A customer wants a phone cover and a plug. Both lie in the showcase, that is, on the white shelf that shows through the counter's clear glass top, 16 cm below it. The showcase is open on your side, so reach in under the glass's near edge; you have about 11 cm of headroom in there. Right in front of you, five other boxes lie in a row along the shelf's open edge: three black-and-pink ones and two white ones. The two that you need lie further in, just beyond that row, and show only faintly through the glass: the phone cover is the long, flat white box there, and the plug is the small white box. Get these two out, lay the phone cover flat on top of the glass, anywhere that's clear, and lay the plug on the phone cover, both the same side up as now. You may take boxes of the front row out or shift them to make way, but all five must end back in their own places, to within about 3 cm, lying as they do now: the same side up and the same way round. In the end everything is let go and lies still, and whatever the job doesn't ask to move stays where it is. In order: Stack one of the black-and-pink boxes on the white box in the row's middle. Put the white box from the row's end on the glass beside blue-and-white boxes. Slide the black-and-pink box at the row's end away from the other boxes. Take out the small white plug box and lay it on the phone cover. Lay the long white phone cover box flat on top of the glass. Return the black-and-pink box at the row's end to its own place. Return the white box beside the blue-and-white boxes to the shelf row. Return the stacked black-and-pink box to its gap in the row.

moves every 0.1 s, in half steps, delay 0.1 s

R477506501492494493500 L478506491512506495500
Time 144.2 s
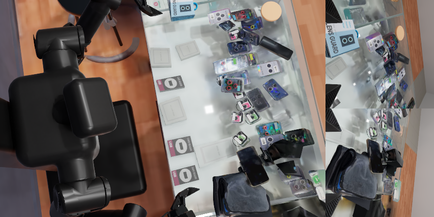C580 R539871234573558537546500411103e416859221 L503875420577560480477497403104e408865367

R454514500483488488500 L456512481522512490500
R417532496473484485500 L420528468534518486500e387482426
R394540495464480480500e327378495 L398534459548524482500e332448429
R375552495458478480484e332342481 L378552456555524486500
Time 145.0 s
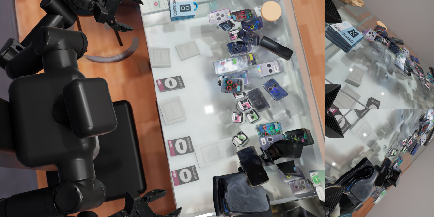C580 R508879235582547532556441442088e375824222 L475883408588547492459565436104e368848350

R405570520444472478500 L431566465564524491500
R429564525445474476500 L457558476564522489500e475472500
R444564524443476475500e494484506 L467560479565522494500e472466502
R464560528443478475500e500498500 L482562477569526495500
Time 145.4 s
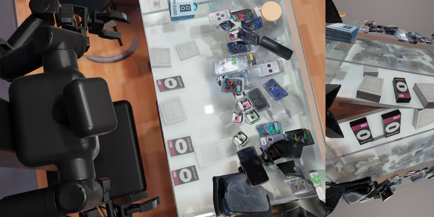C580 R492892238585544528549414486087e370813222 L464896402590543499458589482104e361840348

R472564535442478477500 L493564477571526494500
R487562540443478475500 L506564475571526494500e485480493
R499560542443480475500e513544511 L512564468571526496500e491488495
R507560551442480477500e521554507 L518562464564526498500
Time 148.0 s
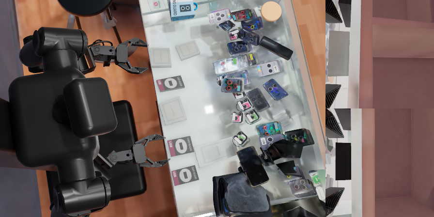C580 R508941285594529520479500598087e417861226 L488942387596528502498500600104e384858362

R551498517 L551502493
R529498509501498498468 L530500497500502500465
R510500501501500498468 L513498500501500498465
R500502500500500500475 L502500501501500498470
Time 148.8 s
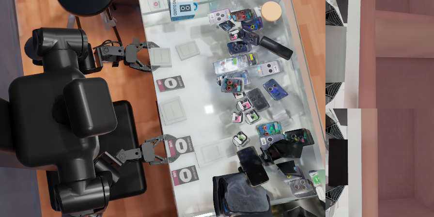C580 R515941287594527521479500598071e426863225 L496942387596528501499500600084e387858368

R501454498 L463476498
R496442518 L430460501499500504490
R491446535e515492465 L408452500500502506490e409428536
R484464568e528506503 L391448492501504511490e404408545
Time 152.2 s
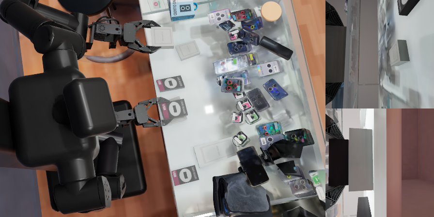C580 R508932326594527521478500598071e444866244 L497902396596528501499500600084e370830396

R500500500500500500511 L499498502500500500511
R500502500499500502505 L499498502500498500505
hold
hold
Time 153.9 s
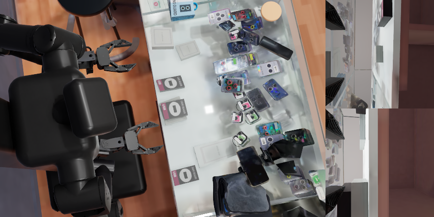C580 R499933296594527522477500597083e443863219 L469919383594527523476499597086e360836369

R513516389 L544586487500486494500
R512520384497498501500 L575560501504492489500
R512520384 L599542513504498487500e606576503
R512518386498498499500 L617522529503500490500e599556532
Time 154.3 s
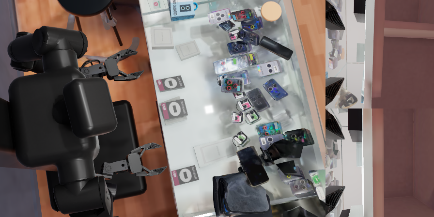C580 R502936274593527524476499597083e444858207 L478935381592523532467500595086e375852362

R510518392 L623514536
R507516414 L620506539
R503512438497498501500 L614508537
R499506470 L591504530e573520521
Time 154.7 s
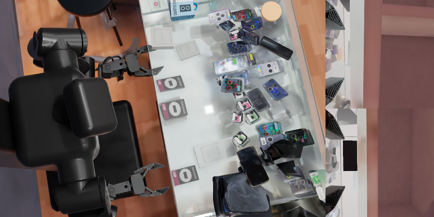C580 R505939255593527525475499597083e444855201 L499940388593521531468500595086e392861366

R496504486 L570500523e561514520
R494502498 L539500510
R496502499 L516496503
R496502499
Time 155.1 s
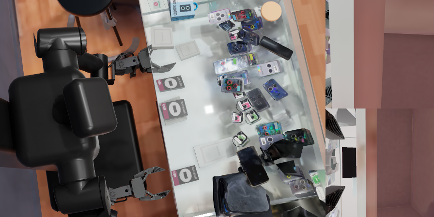C580 R505939253593527525474500597083e444854200 L511940392593520532468500595086e401863369

R496502499
R496502499
R496502499
R496500501
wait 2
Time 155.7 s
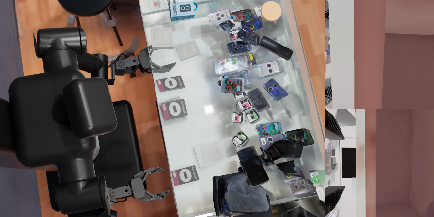C580 R505939253593527525474500597083e444854200 L511940391593520531468500595086e402863369

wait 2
R518504504 L517502507
R535506507 L532504512
R554506515 L549500516
R560506517 L558500517
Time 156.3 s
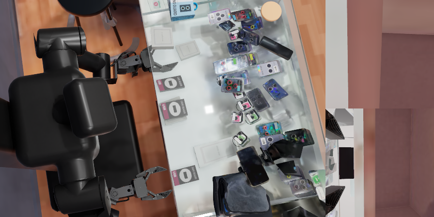C580 R509940253593528525474500597083e446854201 L514941393593521531468499595086e405864369

R556504516 L553498517
R550502514 L546498515
R530500510499500497466 L527498509499498497468
R513496504501500498466 L511496504499498497468
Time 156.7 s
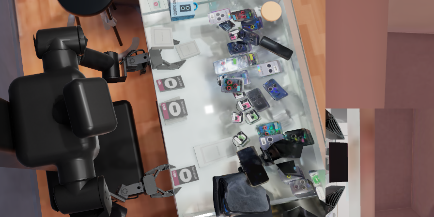C580 R517942256593528525474500597080e449856203 L523942396593520531468500595083e412865369

R506498500500500500474 L504498501500500500475e505498510
R504498499500500500486 L504498501500500500486e503498511
R504498499501500498486 L504498501500502500486
R504498501501500498486 L502498501500500500486
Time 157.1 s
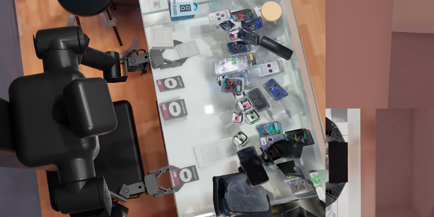C580 R518942256593528525474500597064e449855203 L523942396593520532468500595068e413865370

R508496482 L481494494
R510492461 L459488485
R515494442 L430490475
R513496439 L415486470
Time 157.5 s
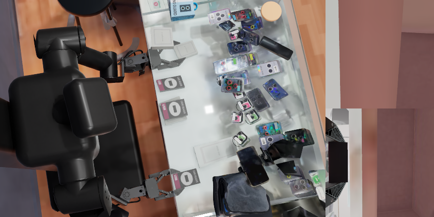C580 R520941250593528526474499596064e449854201 L517939394593520532467500594068e405863371

R512500445 L405484467
R510502451 L402484466
R507502473 L419488472
R506500489 L437492480
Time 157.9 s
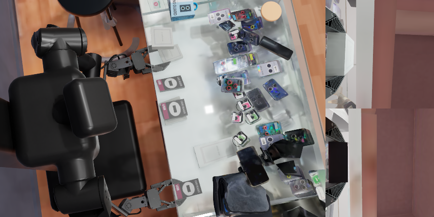C580 R521941241593528525474500596064e449853199 L502936388593520532467500594068e393860372

R504498499 L470494490
R504498499 L489498496
R504498499
R503496499
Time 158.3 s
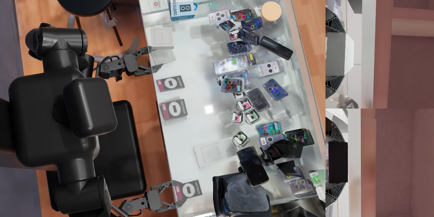C580 R521942240593528525474500596064e449853199 L496935386593521532467500595068e388858373

R502496501
R504496501
R504498499
R503498499
R503498499
R504498499
R504498499
R504498499
R504498499
R504498501500500500514
R504498501500500500514
R504496499500500500511
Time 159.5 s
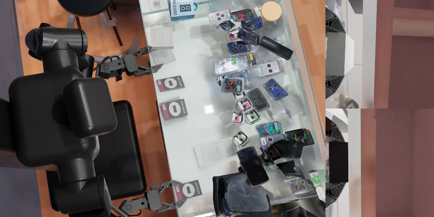C580 R521942240593528525474500596069e449853199 L496935386593520532468500595068e388858373

R504496499501500498505
R504498499
hold
hold
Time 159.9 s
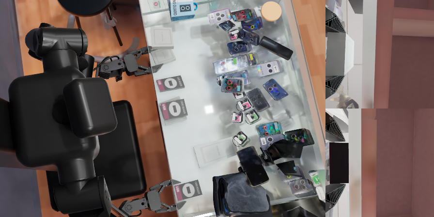C580 R521941240593528526473500596076e449853199 L496935386593520532468500595068e388858373

hold
R480494496
R455492490
R437492492499500502526
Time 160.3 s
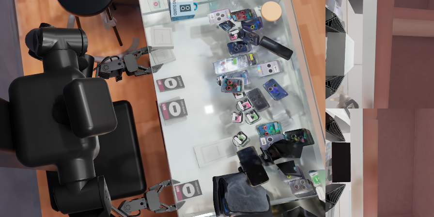C580 R519940240593527526474500596077e448853199 L496935386593520532468500595068e388858373

R435492500499500502526
R453492535501498498520
R471494564501498496508
R485492598504498493500
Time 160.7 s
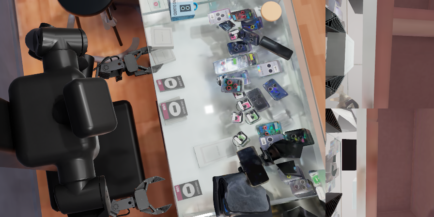C580 R508939243593526526473501596102e444853198 L496935386593520532468500595068e388858373

R490488615505496491500
R507492601504496493500
R522494581504498495500
R555500558
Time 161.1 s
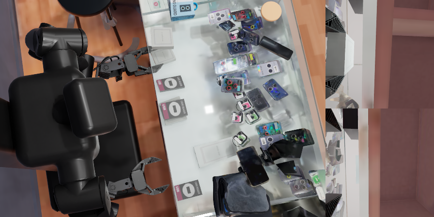C580 R507938264593522530470500595103e444857206 L496935386593520532468500595068e388858373

R583508544e521514534
R603508533e526514538
R604508529
R585506523
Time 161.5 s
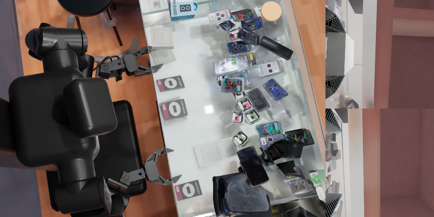C580 R522940272593521530469499595103e448860213 L496935386593520532468500595068e388858373

R565502519
R535502509
R515498505
R504498501
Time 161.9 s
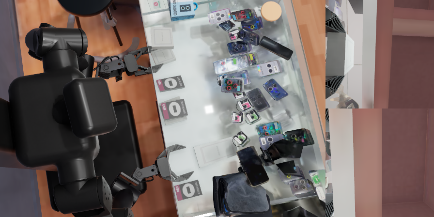C580 R532941275593520530470499595103e452862218 L496935386593520532468500595068e388858373

hold
hold
hold
hold
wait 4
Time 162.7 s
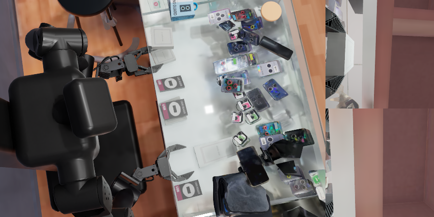C580 R532941276593520530470499595103e452862219 L496935386593520532468500595068e388858373

R517502506
R534504511
R548504515
R553504517
R548502515
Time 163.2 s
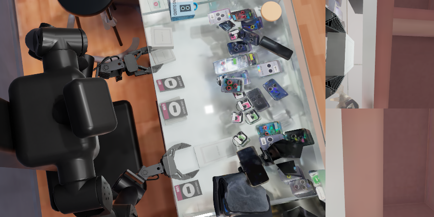C580 R539942278593520530469499595103e454862222 L496935386593520532468500595068e388858373

R542502514
R523502507498500499473
R510500503498500499473
R502500501500500500478
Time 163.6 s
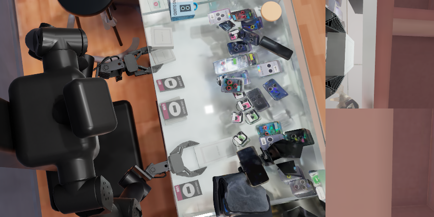C580 R546942280593520530470500595095e457863227 L496935386593520532468500595068e388858373

R500500500500500500486
R500500500500500500486
R500500500500500500486
R479496493
R456492486
R427490479
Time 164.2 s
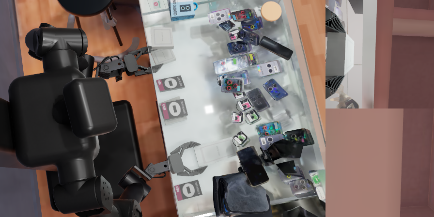C580 R544941279594519529470501595091e456862224 L496935386593520532468500595068e388858373

R411488476
R404486473
R402486472
R421488477
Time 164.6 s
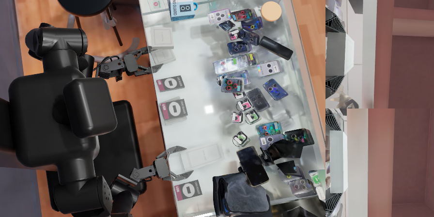C580 R525937273594519529470501595091e451860212 L496935386593520532468500595068e388858373

R438492482
R467496491
R486502498
hold
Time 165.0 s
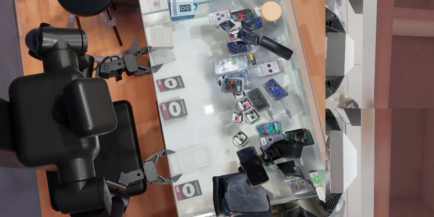C580 R518936271593520530470501595091e448858207 L496935386593520532468500595068e388858373

hold
R475494494501500503490
R452488487500500506490
R416482475496498511490
R395476468496498513490
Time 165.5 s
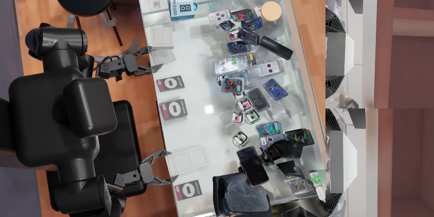C580 R512933269593522529470500595091e447855203 L496935386593520532468500595068e388858373

R383474460497496516490
R381474457496496518490
R384474450493494521490
R384474450493492521490
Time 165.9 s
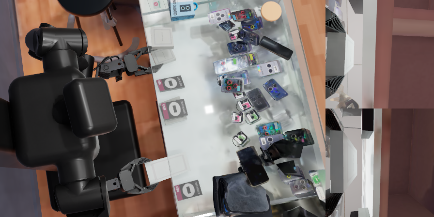C580 R488927260589534531467500594091e442844188 L496935386593520532468500595068e388858373

R388470445493492521490e474434443
R387468447493492521490e477432448
R408448453494494517490
R428430462494496513490
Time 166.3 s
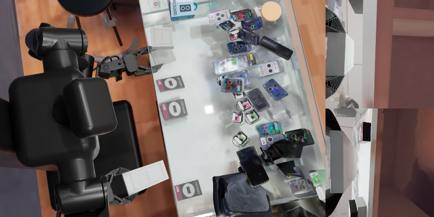C580 R469920250583545534462500593091e439832178 L496935386593520532468500595068e388858373

R459402476498498508490
R479386487
R496382492
R502384494
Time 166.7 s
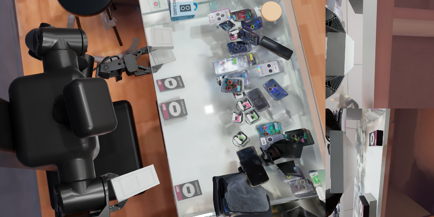C580 R462900246580549534461500592091e443816170 L496935386593520532468500595068e388858373

R522408503500502500490
R540432513501502496490
R570468529505504491490
R596494542507504485490
